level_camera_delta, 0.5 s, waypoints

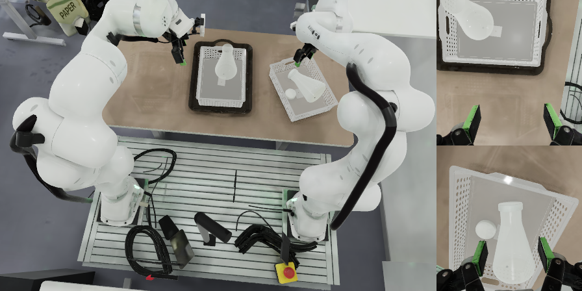R 390 996 789, -4 100 -3, 80 5 60, 68. L -115 874 713, 20 98 1, 4 0 -100, 82. Camera 1137, 2 93 36, 100 -2 0

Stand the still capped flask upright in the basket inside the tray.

R499597491481501492501 L500500500
